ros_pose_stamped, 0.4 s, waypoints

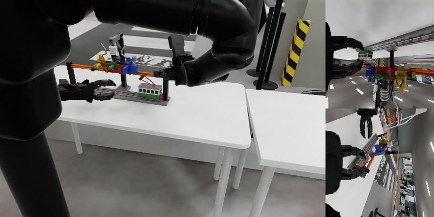R 498 -278 194, 77 55 -34, 58 -81 0, 28. L 482 -48 94, 81 -53 -26, 22 -14 97, 30. Camera -420 -484 559, 84 19 -50, 22 -98 1
right_pose: {position: {x: 0.4977, y: -0.2777, z: 0.1941}, orientation: {x: -0.779, y: -0.250, z: -0.547, w: 0.175}}
right_gripper: {position: 0.0284}
left_pose: {position: {x: 0.4816, y: -0.0482, z: 0.0943}, orientation: {x: 0.699, y: 0.375, z: 0.288, w: 0.536}}
left_gripper: {position: 0.0301}

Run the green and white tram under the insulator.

right_pose: {position: {x: 0.4978, y: -0.2776, z: 0.1942}, orientation: {x: -0.779, y: -0.249, z: -0.548, w: 0.175}}
right_gripper: {position: 0.0295}
left_pose: {position: {x: 0.5044, y: 0.0157, z: 0.1370}, orientation: {x: 0.553, y: 0.494, z: 0.343, w: 0.577}}
left_gripper: {position: 0.0300}
